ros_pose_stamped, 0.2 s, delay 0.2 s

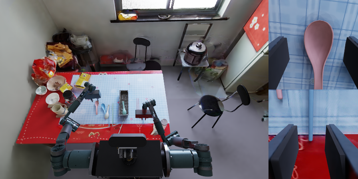R 381 -99 72, 0 0 -100, -1 -100 0, 23. L 585 388 66, 0 0 -100, 10 -99 0, 50. Camera -90 -40 1320, 54 2 -84, 0 -100 -2
right_pose: {position: {x: 0.3814, y: -0.0993, z: 0.0719}, orientation: {x: -1.000, y: 0.005, z: -0.002, w: 0.000}}
right_gripper: {position: 0.0228}
left_pose: {position: {x: 0.5851, y: 0.3875, z: 0.0663}, orientation: {x: -0.999, y: -0.051, z: 0.002, w: 0.001}}
left_gripper: {position: 0.0503}

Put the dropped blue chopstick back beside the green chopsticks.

right_pose: {position: {x: 0.3862, y: -0.1003, z: 0.0222}, orientation: {x: -1.000, y: 0.019, z: 0.000, w: 0.001}}
right_gripper: {position: 0.0223}
left_pose: {position: {x: 0.5851, y: 0.3875, z: 0.0663}, orientation: {x: -0.999, y: -0.050, z: 0.002, w: 0.002}}
left_gripper: {position: 0.0500}
